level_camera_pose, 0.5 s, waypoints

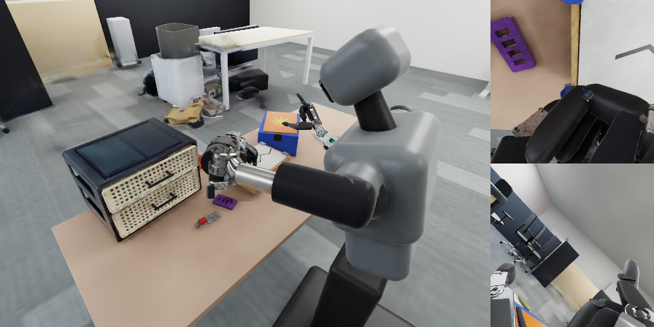R 184 438 982, -89 -35 28, 45 -73 52, 104, tips 23 -34 158, 11 101 145, -2 34 79, -16 33 80, -26 24 71. L 20 585 731, 16 98 -14, 66 0 76, 12, tips -24 31 159, -10 52 146, 2 34 81, 17 33 81, 27 23 72. Camera 679, 0 59 81, 100 0 0
R546610495411465528545427552104t500500500i500500500m500500500r500500500l500500500 L505646433516598486566500576012t500500500i500500500m500500500r500500500l500500500

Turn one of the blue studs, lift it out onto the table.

L506645432516598487566500575000i500499500
